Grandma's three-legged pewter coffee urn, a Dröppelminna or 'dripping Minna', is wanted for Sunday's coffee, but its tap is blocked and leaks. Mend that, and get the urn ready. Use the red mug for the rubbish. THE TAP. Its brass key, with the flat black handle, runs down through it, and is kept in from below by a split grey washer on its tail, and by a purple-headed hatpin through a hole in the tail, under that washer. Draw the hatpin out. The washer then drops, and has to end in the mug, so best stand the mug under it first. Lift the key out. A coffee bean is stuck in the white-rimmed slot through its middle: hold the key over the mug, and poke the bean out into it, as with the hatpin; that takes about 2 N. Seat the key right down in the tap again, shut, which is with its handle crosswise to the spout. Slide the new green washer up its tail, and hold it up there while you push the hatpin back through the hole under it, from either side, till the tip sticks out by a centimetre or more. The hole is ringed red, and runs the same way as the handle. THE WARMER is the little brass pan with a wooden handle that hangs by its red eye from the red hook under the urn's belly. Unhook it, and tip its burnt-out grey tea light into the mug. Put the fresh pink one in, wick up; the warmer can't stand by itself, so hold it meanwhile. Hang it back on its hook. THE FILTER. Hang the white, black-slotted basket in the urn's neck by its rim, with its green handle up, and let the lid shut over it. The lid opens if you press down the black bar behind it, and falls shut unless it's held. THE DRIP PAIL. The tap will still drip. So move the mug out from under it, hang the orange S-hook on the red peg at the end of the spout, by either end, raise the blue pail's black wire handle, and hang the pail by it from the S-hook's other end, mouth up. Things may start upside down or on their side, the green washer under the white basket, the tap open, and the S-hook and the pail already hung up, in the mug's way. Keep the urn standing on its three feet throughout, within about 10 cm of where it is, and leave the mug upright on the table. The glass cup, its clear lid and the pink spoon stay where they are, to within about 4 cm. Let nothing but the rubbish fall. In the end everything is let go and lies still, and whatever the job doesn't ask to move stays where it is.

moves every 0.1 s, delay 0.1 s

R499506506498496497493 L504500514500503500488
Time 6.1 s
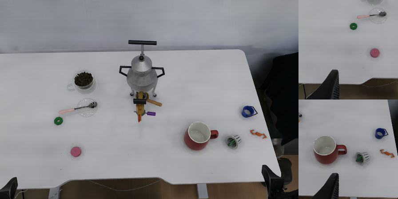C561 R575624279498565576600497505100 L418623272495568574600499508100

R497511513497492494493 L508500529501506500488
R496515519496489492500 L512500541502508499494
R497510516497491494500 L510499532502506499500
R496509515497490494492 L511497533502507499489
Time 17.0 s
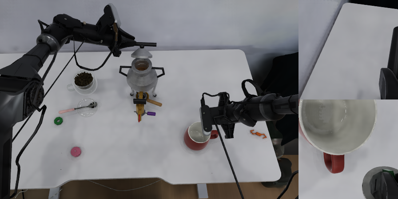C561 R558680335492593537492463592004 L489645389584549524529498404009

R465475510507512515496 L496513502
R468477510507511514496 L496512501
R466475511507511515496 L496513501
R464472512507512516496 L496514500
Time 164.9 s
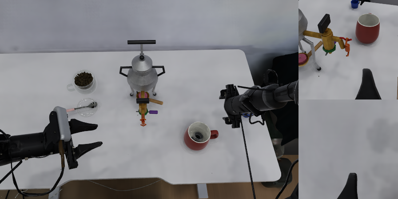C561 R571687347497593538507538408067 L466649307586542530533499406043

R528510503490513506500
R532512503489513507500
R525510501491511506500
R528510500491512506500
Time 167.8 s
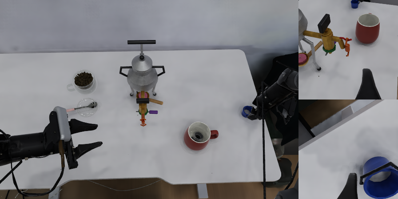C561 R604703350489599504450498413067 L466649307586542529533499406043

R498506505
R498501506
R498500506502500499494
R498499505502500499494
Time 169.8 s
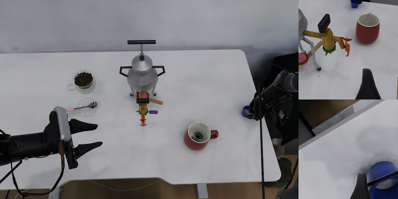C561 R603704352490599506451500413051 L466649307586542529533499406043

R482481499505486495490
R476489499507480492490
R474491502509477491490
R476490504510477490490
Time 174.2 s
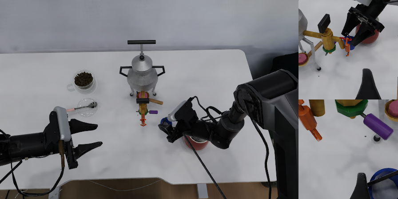C561 R514690335434560545563512577051 L466649307586542529533499406043

R480504491509487501490
R483503492507489501490
R485503493506491501490
R487502494506492502490
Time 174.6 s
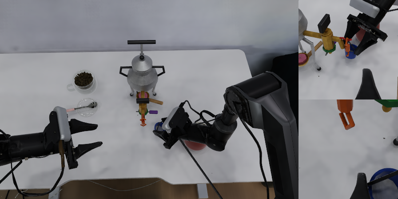C561 R509693332429558540552505585051 L466649307586542529533499406043

R488501495505492502490
R489500495505493502490
R489500495505493502490
R489500495505493502490
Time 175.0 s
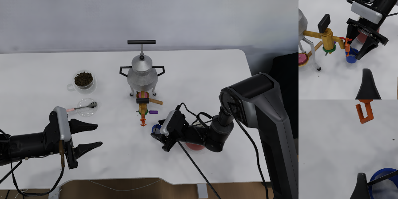C561 R507695330426556537547502588051 L466649307586542529533499406043

R491498496504495502490
R493497498503496502490
R494495498502497502490
R495495499502498502490
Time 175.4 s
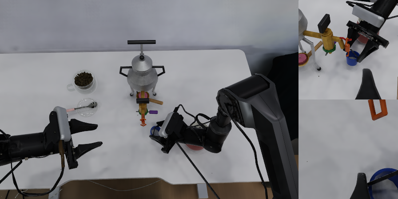C561 R506696329425556536544501590051 L466649307586542529533499406043

R495495499502498502490
R495495499502498502490
R496496499
R497497499
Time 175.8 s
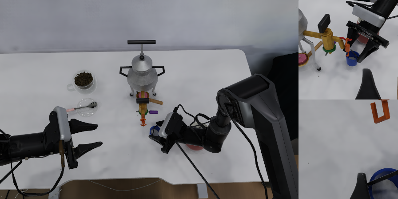C561 R505696329424555536543500590051 L466649307586542529533499406043

R498498500
hold
hold
hold
R491499500
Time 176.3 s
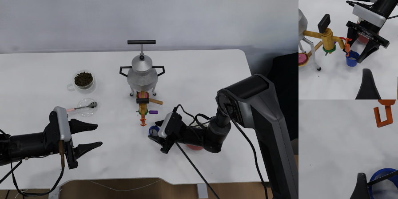C561 R505695329423554535542500591051 L466649307586542529533499406043

R481497499
R474497499
R474497501
R475497504499503499490
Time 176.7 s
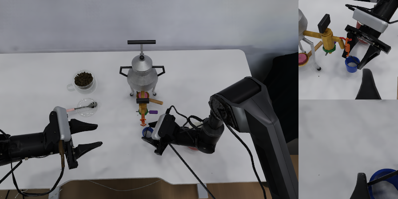C561 R498695327422553533539499592051 L466649307586542529533499406043

R476497505498503499490
R485497505499503500490
R494497505499503500490
R500498505499503499490
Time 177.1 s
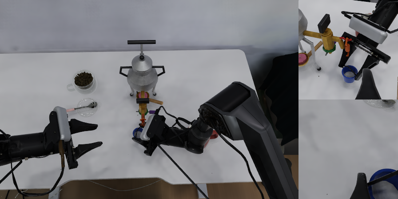C561 R490694327422553533538499592051 L466649307586542529533499406043

R501494505498503499490
R500489505498503499490
R500485505499503500490
R500485504499503500490
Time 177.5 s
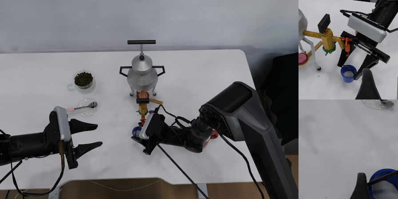C561 R489693328422553534539499592051 L466649307586542529533499406043

R502484502498503499490
R504484500498502499490
R506487500498502499490
R506490500498502499490
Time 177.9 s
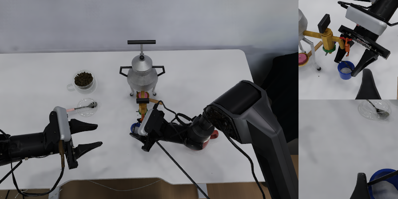C561 R489687329422552535540498592051 L466649307586542529533499406043

R505495500498502498490
R504497500498502499490
R504498500
R504499500
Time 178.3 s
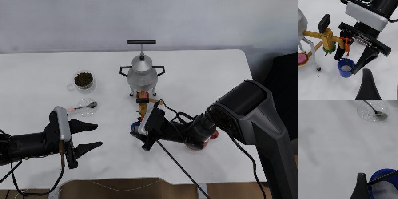C561 R489685329423553535540498592051 L466649307586542529533499406043

R504499500
R504499500
R503499500
R503500501
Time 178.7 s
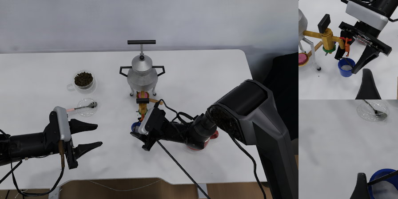C561 R489685328423553535541499591051 L466649307586542529533499406043

hold
hold
hold
R505500501
R509500501
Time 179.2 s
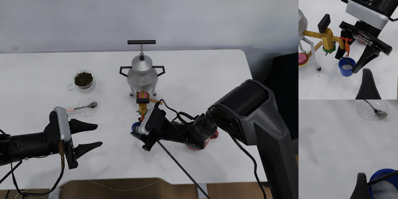C561 R490685328423553535541499591051 L466649307586542529533499406043

R512500501
R511499501
R508498500
R506497500
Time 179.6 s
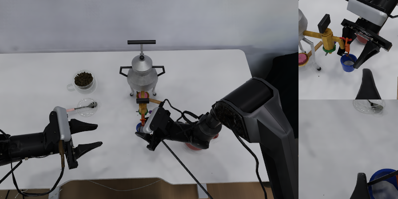C561 R494686329424555535542501591051 L466649307586542529533499406043

R503497500
R502497501
R500498501
R499499501
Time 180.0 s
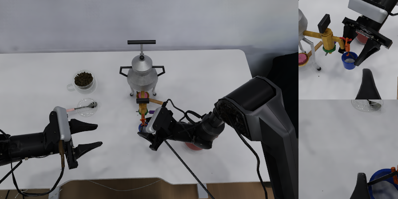C561 R496686329424555535543501590051 L466649307586542529533499406043

R498501500
R498502500
R499503500
R499505500
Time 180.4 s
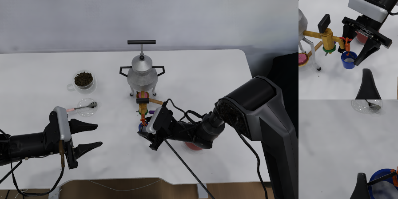C561 R496686329424554535542501591051 L466649307586542529533499406043

R499506500
R499507500
R500507501
R500507501
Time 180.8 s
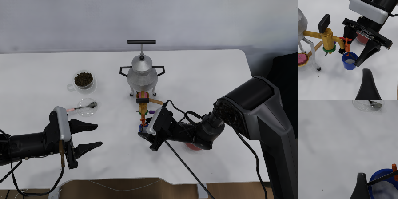C561 R496687328424554535542501591051 L466649307586542529533499406043

R499506502
R498505502
R498504503
R498502503
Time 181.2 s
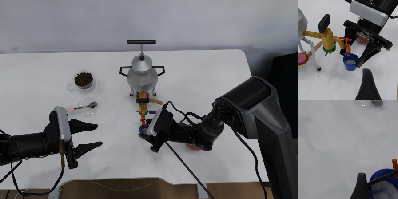C561 R496688328424555534542501591051 L466649307586542529533499406043

R498502503
R498502503
R498501503
R499501502
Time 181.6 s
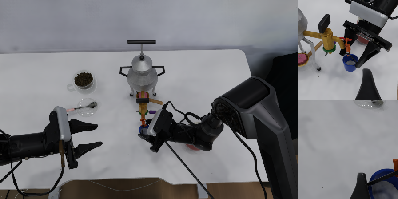C561 R496689328423554535541500591051 L466649307586542529533499406043

hold
hold
hold
hold
